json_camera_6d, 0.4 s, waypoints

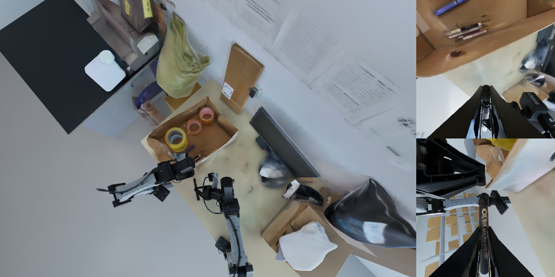R -56 268 963, -90 -9 43, 41 17 89, 13. L -89 182 982, 39 20 90, 88 -36 -31, 14. Camera 1235, 0 -21 -98
{"right": {"position": [-0.056, 0.268, 0.963], "rotation": [0.157, -0.982, 0.110, 0.414, 0.166, 0.895], "gripper": 0.013}, "left": {"position": [-0.089, 0.182, 0.982], "rotation": [-0.261, -0.911, 0.319, 0.881, -0.360, -0.306], "gripper": 0.014}}

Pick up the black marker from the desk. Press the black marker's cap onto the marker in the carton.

{"right": {"position": [-0.055, 0.267, 0.964], "rotation": [0.162, -0.981, 0.108, 0.420, 0.168, 0.892], "gripper": 0.000}, "left": {"position": [-0.082, 0.193, 0.981], "rotation": [-0.215, -0.925, 0.314, 0.897, -0.314, -0.312], "gripper": 0.000}}
